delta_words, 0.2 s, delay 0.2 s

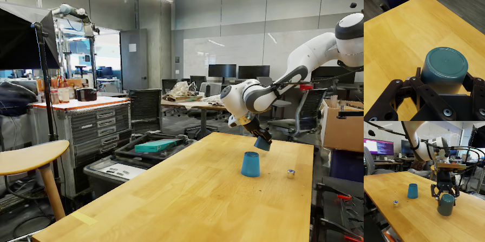R 410 328 1096, 65 72 26, 34 3 -94, 68. Camera 400, 0 21 98, 100 0 0

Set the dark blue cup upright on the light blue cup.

R left 1 up 17 near 16 tipnear 11 ccw 1 tipleft 25 close 40
